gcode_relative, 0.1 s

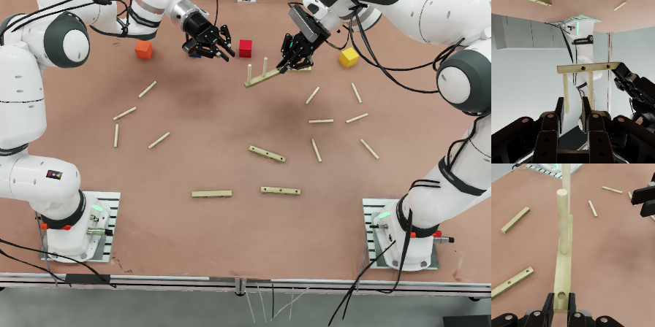R 427 -117 243, -34 61 -71, 87 49 0, 17. L 453 52 267, -70 -71 -9, 71 -70 4, 24. Camera -315 0 1169, 40 -1 -91, 2 -100 2

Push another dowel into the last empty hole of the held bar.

T1 G91 G1 X0.0 Y0.0 Z0.0 A0.1 B0.0 C-0.1 S0.3
T2 G91 G1 X0.8 Y12.3 Z-6.5 A0.4 B-3.5 C-2.3 S24.1
